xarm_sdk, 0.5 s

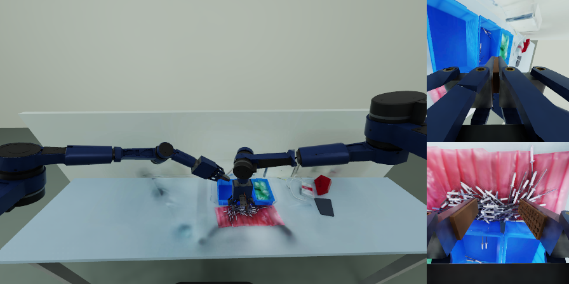R 437 -128 38, -1 -4 -100, -5 100 -4, 57. L 518 -64 160, 13 -77 -62, 10 -61 78, 0. Base. Camera 18 1 696, 84 0 -54, 0 -100 0
right.set_servo_cartesian([436.5, -127.9, 37.9, -177.9, -0.8, -177.4])
right.set_gripper_position(639)
left.set_servo_cartesian([517.8, -64.4, 159.9, 128.5, -0.1, 9.4])
left.set_gripper_position(0)
base.move(0.0, 0.0, 0.0)

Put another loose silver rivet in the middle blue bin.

right.set_servo_cartesian([437.3, -126.4, 31.8, -177.9, -0.8, -178.6])
right.set_gripper_position(634)
left.set_servo_cartesian([518.0, -64.3, 159.7, 128.5, 0.0, 9.4])
base.move(-0.1, -0.2, 0.0)
